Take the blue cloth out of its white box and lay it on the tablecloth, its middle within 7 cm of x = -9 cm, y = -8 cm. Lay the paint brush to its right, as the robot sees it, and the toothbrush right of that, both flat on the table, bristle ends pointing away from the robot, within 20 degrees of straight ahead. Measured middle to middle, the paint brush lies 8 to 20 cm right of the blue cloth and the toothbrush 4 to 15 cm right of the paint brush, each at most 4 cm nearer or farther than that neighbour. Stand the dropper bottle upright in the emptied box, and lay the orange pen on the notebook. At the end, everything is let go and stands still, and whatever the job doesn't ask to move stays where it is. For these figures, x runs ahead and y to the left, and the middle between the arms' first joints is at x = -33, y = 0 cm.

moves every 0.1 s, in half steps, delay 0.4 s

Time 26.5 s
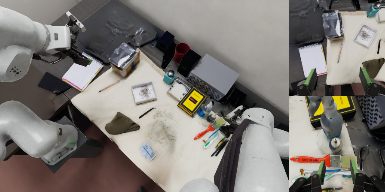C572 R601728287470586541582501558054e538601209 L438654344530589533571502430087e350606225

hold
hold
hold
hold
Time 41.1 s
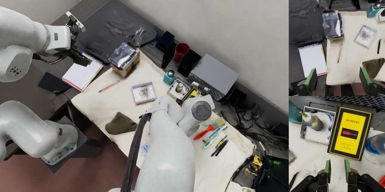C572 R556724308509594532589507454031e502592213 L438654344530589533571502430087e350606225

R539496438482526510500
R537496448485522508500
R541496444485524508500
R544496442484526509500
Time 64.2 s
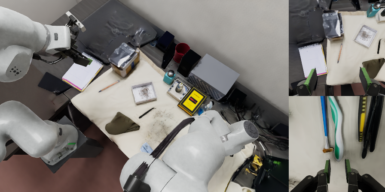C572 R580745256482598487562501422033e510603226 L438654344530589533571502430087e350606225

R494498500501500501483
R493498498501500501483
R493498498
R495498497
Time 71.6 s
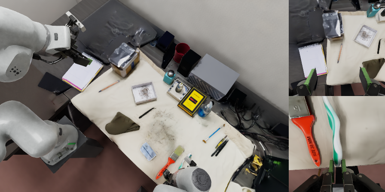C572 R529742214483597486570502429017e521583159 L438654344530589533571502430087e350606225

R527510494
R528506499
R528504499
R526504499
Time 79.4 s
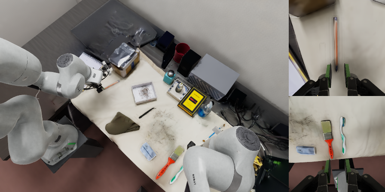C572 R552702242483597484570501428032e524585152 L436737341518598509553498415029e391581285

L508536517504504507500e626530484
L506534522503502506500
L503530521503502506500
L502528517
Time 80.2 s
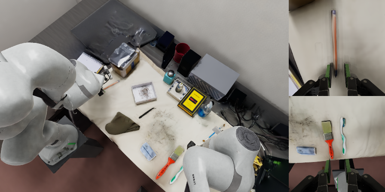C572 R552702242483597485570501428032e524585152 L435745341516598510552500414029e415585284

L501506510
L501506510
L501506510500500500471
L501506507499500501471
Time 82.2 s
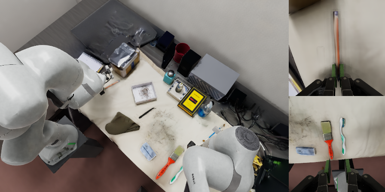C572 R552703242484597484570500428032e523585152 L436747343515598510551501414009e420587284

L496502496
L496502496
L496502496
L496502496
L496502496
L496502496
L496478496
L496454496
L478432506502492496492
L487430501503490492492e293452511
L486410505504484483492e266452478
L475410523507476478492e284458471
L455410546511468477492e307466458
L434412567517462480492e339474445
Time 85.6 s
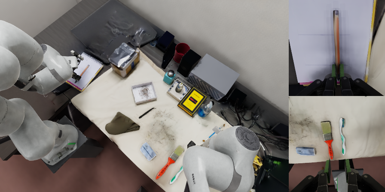C572 R552702242484597485570500428032e523585152 L396743359508599511585499447009e399584295

L504500537507502502492
L504498537507502502492
L504498537507500502492
L504498537507500502492
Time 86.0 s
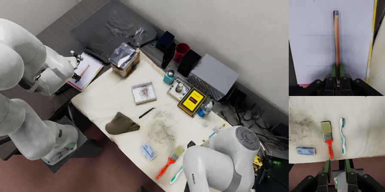C572 R552702242484597485570500428032e523585152 L396744360509599513585499447009e400585297

L505498536507500502492
L505498536507502502492
L505498536507502502492
L505498536507502502492
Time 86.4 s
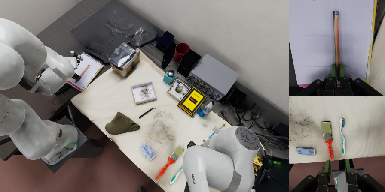C572 R552702242484597485570500428032e523585152 L396744360510599513585499447009e400585297

L505498536507502502492
L505498536505502503492
L505498536505502503492
L505498536505502503492
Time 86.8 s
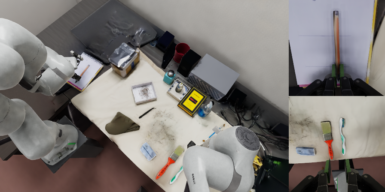C572 R552702242484597485570500428032e523585152 L396744360510599513585499447009e400585297

L502498517505502503492
L500498500505502503492
L500498500505502503492
L500498500505502503492
L500498500505502503515
L500498500504502502515
L500498500504502502515
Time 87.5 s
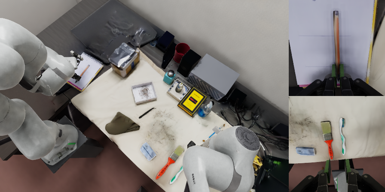C572 R552702242484597484570500428032e523585152 L396744360510599513585499447009e401585297

L500496503506500500506
L503494506
L503494506
L503494506
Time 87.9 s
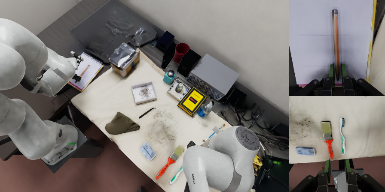C572 R552702242484597484570500428032e523585152 L396744359509599514585500447020e401585297

L501494507
L501494507
L501496507
L501496507
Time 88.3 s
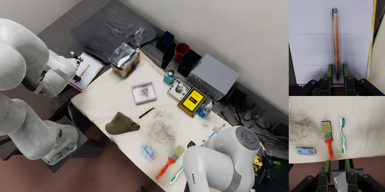C572 R552702242484597484570500428032e523585152 L396744359509599515584500447023e401585297

L501472507
L501450507
L503416506
L509382498503496495500e347460331
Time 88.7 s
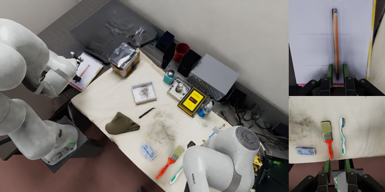C572 R552702242484597484570500428032e523585152 L396744359509598515585501447023e401585297

L522352491506496492500e346462291
L521362487506496492500e365468301
L519340488507496493500e382480278
L512350489507496496500e411490292
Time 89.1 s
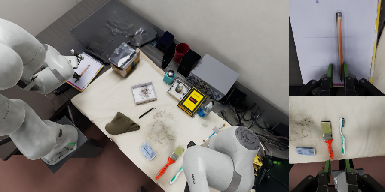C572 R552702242484597484570500428032e523585152 L395743362505599513584503445023e398584295

L508370488509496498500
L507418483507498499500
L505460479
L500486479
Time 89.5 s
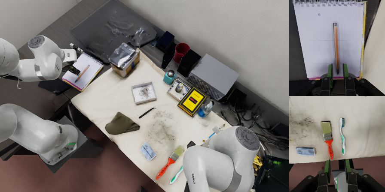C572 R552702242484597484570500428032e523585152 L399729363508599512584500445023e385580281

L497496481
L495496486
L495494488
L496494490
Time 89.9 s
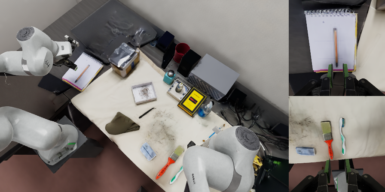C572 R552702242484597484570500428032e523585152 L400716364510598516584500445023e379580264

L498492491
L497490494
L499492496
L500494497
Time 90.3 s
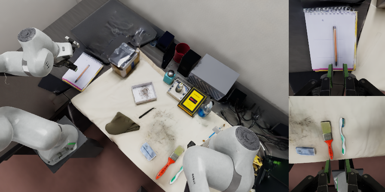C572 R552702242484597484570500428032e523585152 L400717363508598515584501446023e379580264

hold
hold
L499504501
L500504503
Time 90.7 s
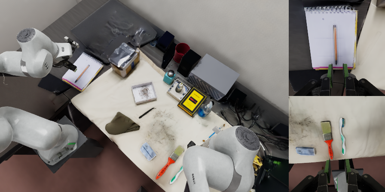C572 R552702242484597484570500428032e523585152 L400716362508598516584502446023e379581262

L500504503
L500504503
L500504503
L500504503
L500504503
L500504503
L500504503
L500504503
L500504503
L500504503
L500504503
L498502504
L500500506
L500498506
L500498506
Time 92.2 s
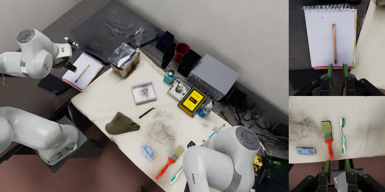C572 R552702242484597484570500428032e523585152 L400716361508598515584501446023e378581261

done
